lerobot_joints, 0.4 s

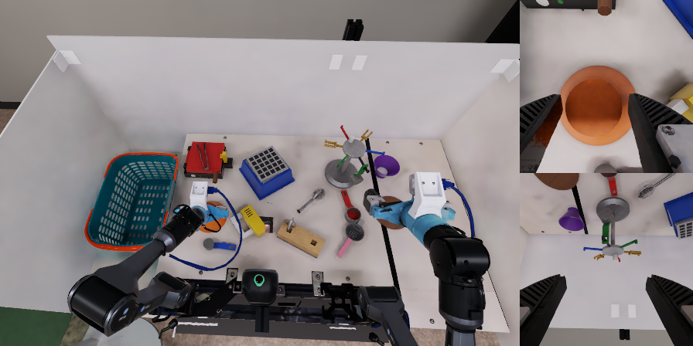R joints 1 42 -67 -2 70 2, 210 -284 478, 76 -1 -65, 0 100 -2, 96. L joints -24 69 -30 24 30 -41, 262 229 213, 50 0 -87, 0 -100 0, 71. Camera -89 29 1077, 50 3 -86, 4 -100 -1
{"right_j1.pos": 1.3, "right_j2.pos": 42.2, "right_j3.pos": -67.4, "right_j4.pos": -1.9, "right_j5.pos": 70.2, "right_j6.pos": 1.7, "right_grip.pos": 100, "left_j1.pos": -23.8, "left_j2.pos": 69.5, "left_j3.pos": -29.9, "left_j4.pos": 23.9, "left_j5.pos": 29.7, "left_j6.pos": -41.2, "left_grip.pos": 74}

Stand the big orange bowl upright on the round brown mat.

{"right_j1.pos": 1.3, "right_j2.pos": 42.2, "right_j3.pos": -67.4, "right_j4.pos": -1.9, "right_j5.pos": 70.2, "right_j6.pos": 1.7, "right_grip.pos": 100, "left_j1.pos": -23.2, "left_j2.pos": 69.5, "left_j3.pos": -29.8, "left_j4.pos": 23.5, "left_j5.pos": 29.3, "left_j6.pos": -40.0, "left_grip.pos": 20}
